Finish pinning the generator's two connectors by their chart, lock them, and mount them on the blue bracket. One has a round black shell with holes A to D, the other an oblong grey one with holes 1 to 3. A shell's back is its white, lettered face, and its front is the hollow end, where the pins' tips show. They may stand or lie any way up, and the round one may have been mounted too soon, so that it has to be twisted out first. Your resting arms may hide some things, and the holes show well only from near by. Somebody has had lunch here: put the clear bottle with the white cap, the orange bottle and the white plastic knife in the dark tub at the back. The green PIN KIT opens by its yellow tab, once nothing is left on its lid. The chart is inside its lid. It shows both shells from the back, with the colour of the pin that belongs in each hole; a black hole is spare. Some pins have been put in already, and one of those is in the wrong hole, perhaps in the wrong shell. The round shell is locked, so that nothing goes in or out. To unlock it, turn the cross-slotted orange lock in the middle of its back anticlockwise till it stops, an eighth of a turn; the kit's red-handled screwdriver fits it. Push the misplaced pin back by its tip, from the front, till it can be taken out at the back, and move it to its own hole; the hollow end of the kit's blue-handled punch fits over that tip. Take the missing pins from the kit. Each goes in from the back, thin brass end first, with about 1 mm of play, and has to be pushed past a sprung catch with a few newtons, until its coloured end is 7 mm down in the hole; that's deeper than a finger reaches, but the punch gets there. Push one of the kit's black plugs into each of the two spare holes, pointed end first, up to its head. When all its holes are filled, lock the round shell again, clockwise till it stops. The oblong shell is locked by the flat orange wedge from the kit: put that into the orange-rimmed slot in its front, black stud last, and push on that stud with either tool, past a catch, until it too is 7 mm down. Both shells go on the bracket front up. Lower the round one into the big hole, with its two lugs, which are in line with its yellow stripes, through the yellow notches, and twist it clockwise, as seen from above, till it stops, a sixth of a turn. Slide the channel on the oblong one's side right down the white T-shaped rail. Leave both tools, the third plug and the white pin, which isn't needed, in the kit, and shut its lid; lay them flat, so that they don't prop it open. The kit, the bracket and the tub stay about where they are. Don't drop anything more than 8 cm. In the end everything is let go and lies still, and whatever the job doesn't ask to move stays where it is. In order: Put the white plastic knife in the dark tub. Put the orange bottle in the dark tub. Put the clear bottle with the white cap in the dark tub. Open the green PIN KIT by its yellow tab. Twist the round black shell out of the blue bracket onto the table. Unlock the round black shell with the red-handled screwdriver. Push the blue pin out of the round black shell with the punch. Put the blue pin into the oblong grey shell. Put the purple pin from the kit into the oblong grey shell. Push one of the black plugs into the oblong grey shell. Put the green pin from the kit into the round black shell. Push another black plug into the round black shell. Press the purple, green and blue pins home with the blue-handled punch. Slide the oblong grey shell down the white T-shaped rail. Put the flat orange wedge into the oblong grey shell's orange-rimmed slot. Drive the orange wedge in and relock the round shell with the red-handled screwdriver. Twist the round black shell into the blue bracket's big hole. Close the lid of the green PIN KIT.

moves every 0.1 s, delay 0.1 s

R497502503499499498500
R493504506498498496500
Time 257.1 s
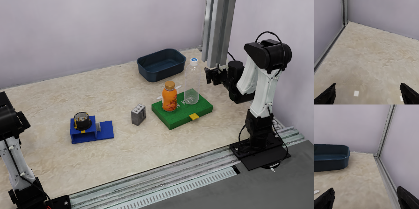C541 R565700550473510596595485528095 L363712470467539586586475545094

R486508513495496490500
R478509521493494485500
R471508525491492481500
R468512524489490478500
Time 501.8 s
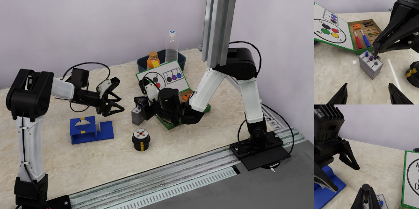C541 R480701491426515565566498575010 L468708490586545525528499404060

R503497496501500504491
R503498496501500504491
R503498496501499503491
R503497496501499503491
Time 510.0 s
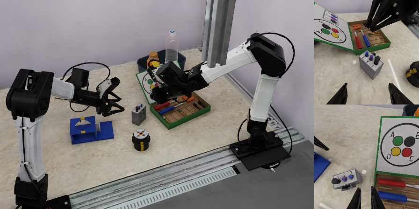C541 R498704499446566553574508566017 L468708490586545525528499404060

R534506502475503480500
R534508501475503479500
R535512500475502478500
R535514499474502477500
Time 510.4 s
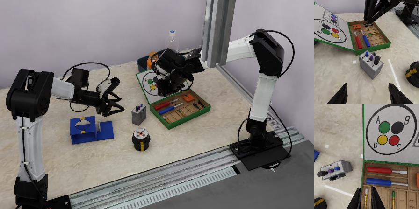C541 R505703502460583539578508562017 L468708490586545525528499404060

R537513498474502477500
R536510499474501477500
R537508498474501478500
R537507497474501478500
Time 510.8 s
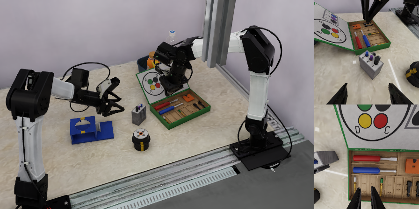C541 R513707505479596521582505557017 L468708490586545525528499404060

R535510495477500480500
R531511493479500482500
R524508491484499487500
R517508492489499491500
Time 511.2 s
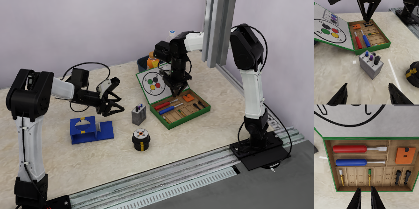C541 R521711507497600503584500555017 L468708490586545525528499404060

R511507494493500495500
R507507496495500497500
R507509497495500497500
R508512496495500497500
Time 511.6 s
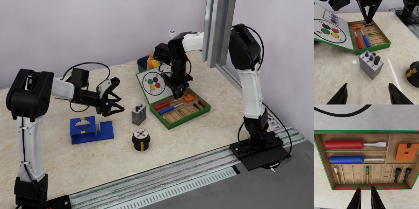C541 R523713506501600499583500556017 L468708490586545525528499404060

R509514496495501497500
R508514496495501497500
R506512498496501498500
R505509499496501498500
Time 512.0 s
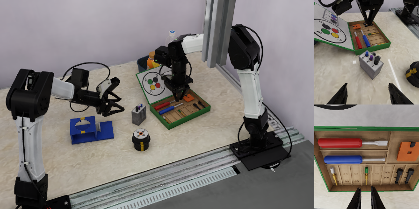C541 R524716505502600498583499556017 L468708490586545525528499404060

R505507498497501498500
R506505498496501498500
R506504497497501498500
R506504497496501498500
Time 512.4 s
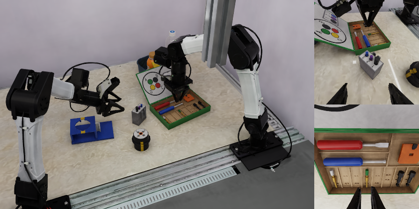C541 R523716506502600498583500556017 L468708490586545525528499404060

R506504497496501498500
R506504497497501498500
R505503497497500498500
R504501497
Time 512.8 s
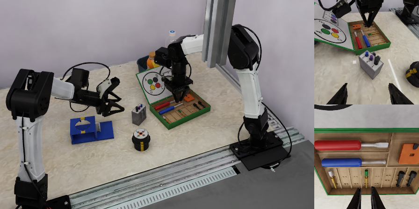C541 R524717506502600496584500555017 L468708490586545525528499404060

R502500498
R502499499
hold
hold
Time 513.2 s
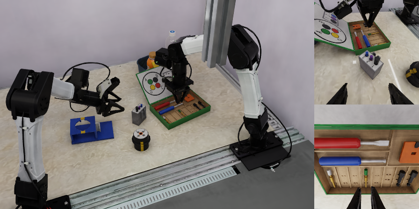C541 R525718505503600495583500555017 L468708490586545525528499404060

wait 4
R498504500
R498510500
R498517499501501501500
R499521499
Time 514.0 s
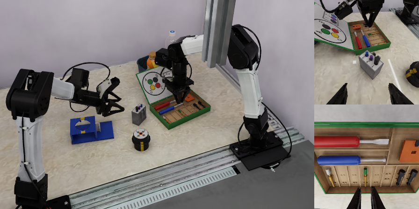C541 R525718505504600494583500555017 L468708490586545525528499404060

R498521500
R495518502
R494512502502501502500
R495511502
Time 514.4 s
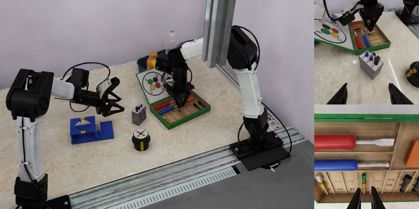C541 R526724504505600493583499555017 L468708490586545525528499404060

R496510501
R497512501
R497512500
R497511500
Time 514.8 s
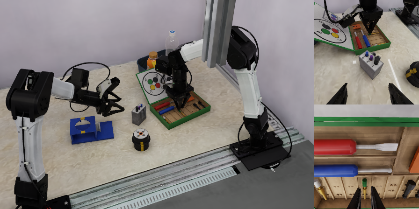C541 R526726504504600494583500555017 L468708490586545525528499404060

R497509500
R497507500
R497505500
R497504500
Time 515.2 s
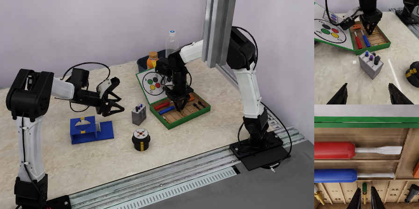C541 R526728504504600494583500555017 L468708490586545525528499404060

R498504500
R498503500
R499503500
R499502500501501500483
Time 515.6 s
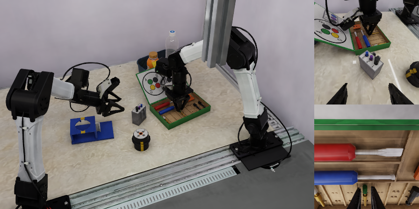C541 R525728505504600494583500555017 L468708490586545525528499404060

R499501500501500500483
R500500500501500500492
R500500500500500500495
R500500499500499500495
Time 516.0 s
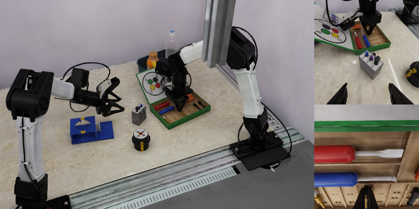C541 R525729505503600495584500554006 L468708490586545525528499404060

R500500499500499500495
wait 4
R500487499 L501499494500502501500
R500473499 L502499488
R499462499501499501495 L502497473500505503500
R497451499502499502495 L501495460500507504500
R495453500503499504495 L501494462500507504500
R493456495506498506495 L502495458501508504500
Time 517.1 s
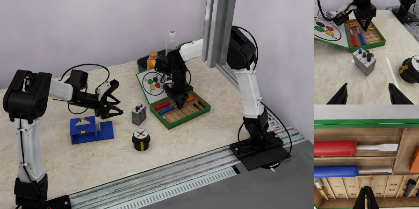C541 R525724504504600494584500554006 L467707484585547523526498404060

R490462491509498509495 L502500454500509505500
R489466489510498509495 L500505451498508505500
R485470486514498513495 L499504449498509505500
R482474486517499515495 L498503449499509505500
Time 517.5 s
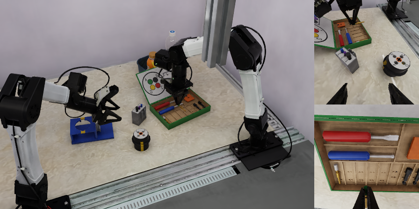C541 R523716500499600499582502558006 L467705473585549517520500402060

R483479491516500514495 L498504458499508505500
R476476491518500517495 L499505465498507504500
R472474493521500520495 L499506473498506504500
R470473488523499523495 L499509480498504503500
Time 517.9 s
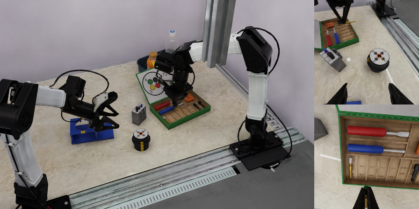C541 R519713494488599510579503562006 L467704462585552512514501401060

R467469486524499525495 L499508484498503503500
R463466489525499527495 L500506489499502502500
R462465491525500528495 L501505492499502502500
R462466491525501528495 L501505492
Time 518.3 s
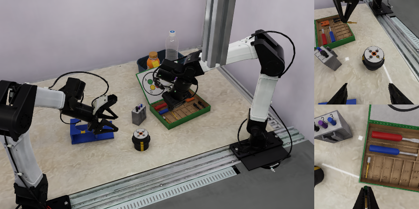C541 R513710485471592526573504568006 L466705460584553510512500401060

R463464490525501529495 L501505493
R462461490525502530495 L500504493
R462458489524502531495 L500503496
R462456489524502531495 L499501498
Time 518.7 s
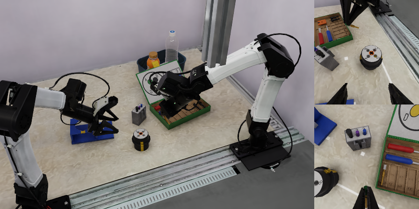C541 R505708477453578541567502574006 L466706458584554509511499401060

R463454489523502532495
R464453488523501532495
R465454487523501531495
R466457487523501530495
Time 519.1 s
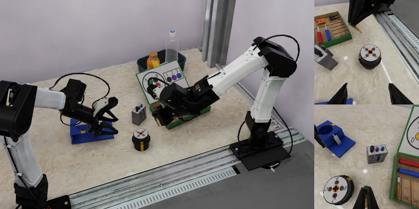C541 R497702470435557550563502578006 L466706457584554508510499401060

R468460487522501528495
R472460488520501527495
R474457488518501527495
R478460490515502525495
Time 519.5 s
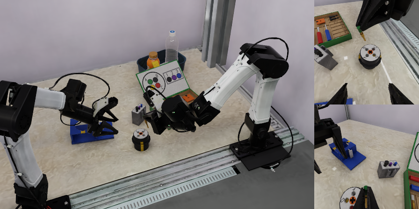C541 R489699464424534555558498581006 L466706457584554508510499401060

R483465492512502522495
R489476497508503517495
R494484500504503514495
R497490502502503511495
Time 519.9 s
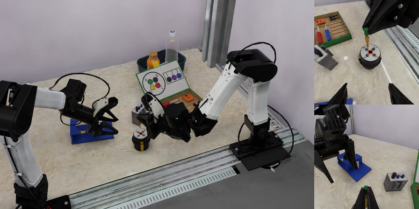C541 R484696460419517557557496582006 L466706457584554508510499401060

R498494502501503509495
R498495501500503507495
R498494501500502507495
R499494501499502506495
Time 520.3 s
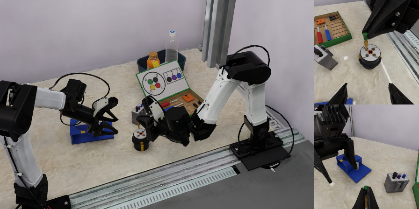C541 R484698461419513558558496582006 L466706457584554508510499401060

R499495501499502506495
R498497501499502506495
R498496501500502506495
R499496501500502505495
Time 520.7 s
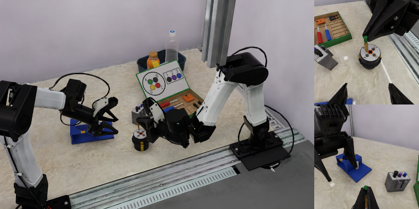C541 R484700461419513558558497582006 L466706457584554508510499401060

R499492501499502505495
R499489501499502505495
R498488501499502505495
R498488501499502505495
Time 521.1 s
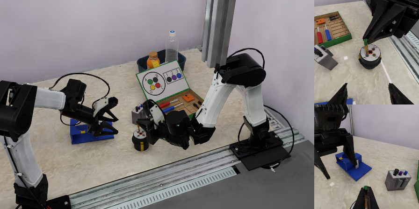C541 R484701461419513558558496581006 L466706457584554508510499401060

R498488501499502505495
R498488501499502505495
R498488500499502505495
R498489500500501505495
R498491499500500504495
R497492499500500503495
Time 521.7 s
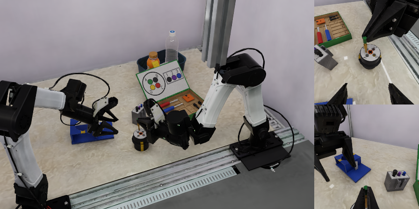C541 R484700461420511559559498581006 L466706457584554508510499401060

R498496499
R498498499
R498499499
hold
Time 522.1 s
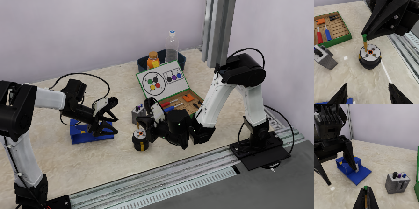C541 R484698461420509559560500580006 L466706457584554508510499401060

hold
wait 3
R499511499500500497495
R498518498501500495495
R498520498501500494495
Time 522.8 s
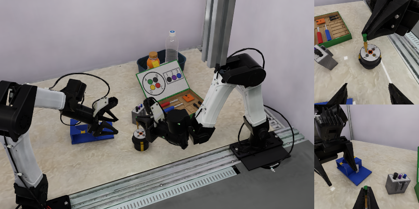C541 R483698461420509559559500580006 L466706457584554508510499401060

R499517499501500495495
R501510499501500497495
R501511500
R502515500500500500495
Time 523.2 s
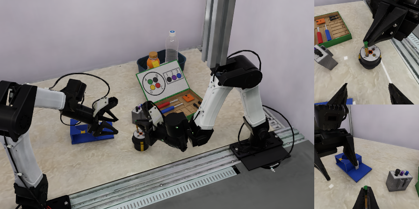C541 R483702460420511559559497581006 L466706457584554508510499401060

R502515500
R502513500499500502495
R503510500
R504511500499500503495
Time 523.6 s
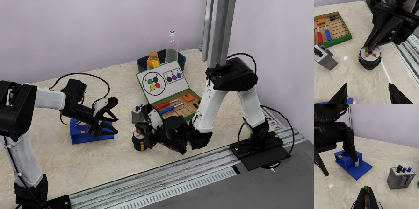C541 R482705460420511559559497581006 L466706457584554508510499401060

R504512500
R505513501
R506512501499500501495
R506511501
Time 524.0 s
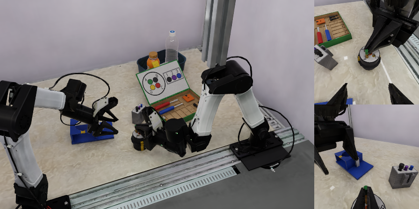C541 R482707460420509559559500580006 L466706457584554508510499401060

R506510501
R506510500
R506510500
R506510500
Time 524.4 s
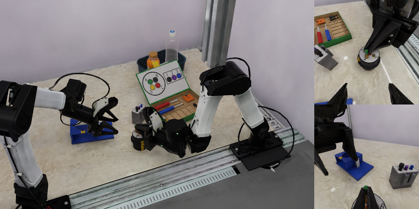C541 R482707460420508560560501580006 L466706457584554508510499401060

R506510500
R505510501
R504507500
R502504500
hold
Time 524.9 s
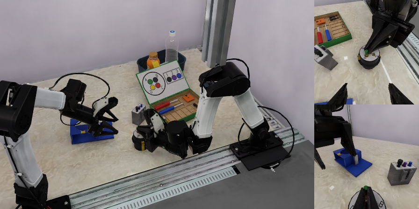C541 R483710460420509559560499580006 L466706457584554508510499401060

hold
hold
R500500500500500500514
R500500500500500500507
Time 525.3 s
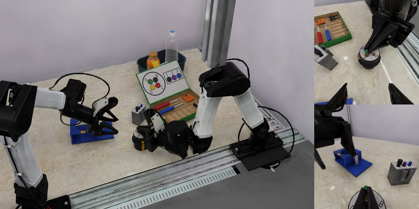C541 R483710460420509559560500580006 L466706457584554508510499401060

R500500500500500500505
hold
hold
hold
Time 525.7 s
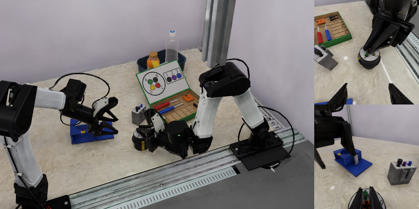C541 R484710460420509559560500580013 L466706457584554508510499401060

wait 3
R499483500499500504500
R498466499497500509500
R494460498497500511500
R491456497496499513500
R491463497497499511500
R492470497497500509500
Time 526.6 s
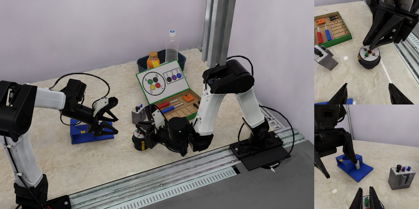C541 R483704460420506559560504580013 L466706457584554508510499401060

R496474501497500507500
R500476505495501505500
R506479510492501501500
R512484516490502496500
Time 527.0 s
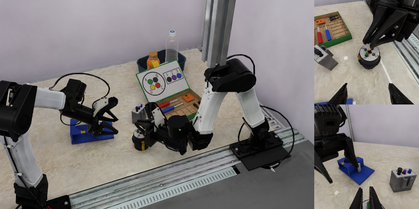C541 R483701460420505559559507580013 L466706457584554508510499401060

R518491522488503492500
R522499527487503488500
R525508529486503484507
R528513528485503482507
